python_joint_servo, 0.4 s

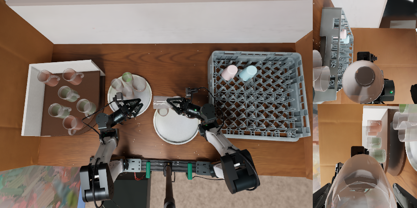R joints 21 91 34 55 -52 89, 322 0 229, 32 95 -4, -2 -3 -100, 55. L joints 8 77 21 56 65 -91, 315 146 231, 56 -83 -1, 1 0 100, 90. Camera 146 7 1042, 20 7 -98, 3 -100 -6
right.servo_j([0.359, 1.593, 0.590, 0.952, -0.910, 1.557])
right.gripper.move(0.055)
left.servo_j([0.142, 1.350, 0.364, 0.971, 1.132, -1.585])
left.gripper.move(0.090)

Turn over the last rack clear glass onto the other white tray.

right.servo_j([0.361, 1.583, 0.586, 0.959, -0.911, 1.558])
right.gripper.move(0.045)
left.gripper.move(0.089)
